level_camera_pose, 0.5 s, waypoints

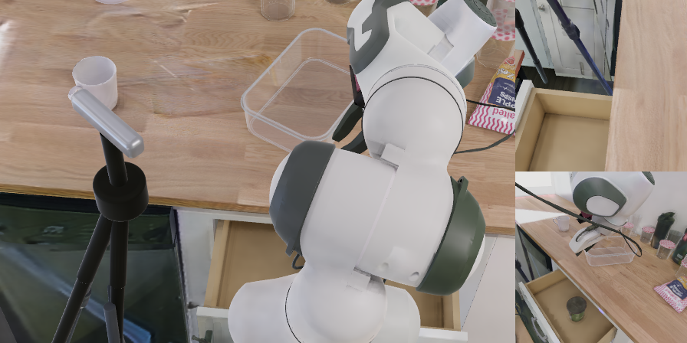R 139 1087 929, -51 86 -1, -4 -1 100, 41. Camera 1235, 0 78 63, 100 0 0
R535772482449586499496499600041

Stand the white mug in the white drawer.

R490769515452586486471500596040
